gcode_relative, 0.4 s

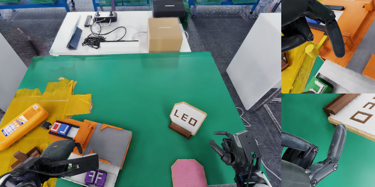R 370 -306 151, 55 78 -30, 74 -62 -27, 36, tips 80 128 64, 55 134 145, 33 95 74, 11 104 76, -11 113 68. L 313 203 106, -4 -20 -98, -97 26 -1, 46, tips 52 -122 98, 2 -143 151, -10 -96 73, -31 -98 75, -50 -97 68. Camera 153 -23 734, 59 -2 -81, -2 -100 1

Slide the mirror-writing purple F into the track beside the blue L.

T1 G91 G1 X0.0 Y0.0 Z0.0 A0.0 B0.0 C0.0 S40.0
T2 G91 G1 X-51.5 Y-34.2 Z-29.6 A0.0 B-0.4 C0.3 S51.4
